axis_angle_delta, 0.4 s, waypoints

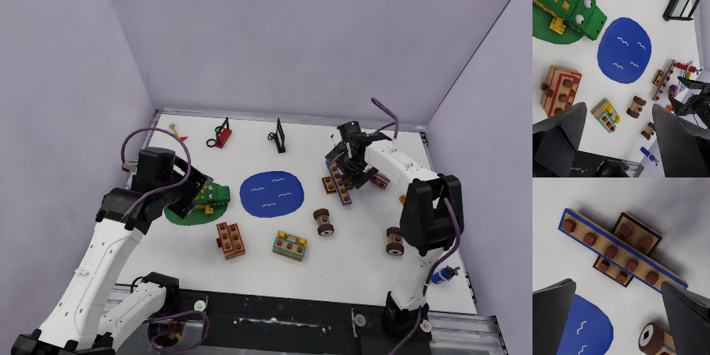R 440 -190 97, 43 -20 -88, -70 -69 -18, 90. L 241 231 244, 69 -12 -72, 58 -49 65, 73. Camera -135 50 882, 56 2 -83, 7 -100 3

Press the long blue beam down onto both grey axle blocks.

right position: -0.6 -0.8 -0.4; rotation: 0.13 0.48 -0.87 23.8; gripper: 9.1
left position: 0.0 0.0 0.0; rotation: -0.74 -0.47 0.47 0.1; gripper: 7.4
